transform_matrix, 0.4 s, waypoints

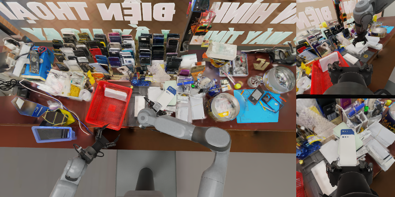R 539 -91 78, 33 -26 -91, -61 -79 0, 89. L 383 182 206, 68 -53 -50, -68 -71 -18, 89. Camera 347 -19 1275, 20 0 -98, 1 -100 0
right matrix: 0.721 -0.608 0.332 0.539 -0.552 -0.794 -0.256 -0.091 0.419 0.001 -0.908 0.078; gripper: 0.089
left matrix: 0.256 -0.684 0.683 0.383 -0.468 -0.706 -0.532 0.182 0.846 -0.183 -0.501 0.206; gripper: 0.089

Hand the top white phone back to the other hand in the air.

right matrix: 0.720 -0.607 0.336 0.541 -0.550 -0.795 -0.258 -0.091 0.423 0.001 -0.906 0.081; gripper: 0.054
left matrix: 0.161 -0.859 0.486 0.431 -0.636 -0.467 -0.614 0.173 0.754 -0.211 -0.622 0.204
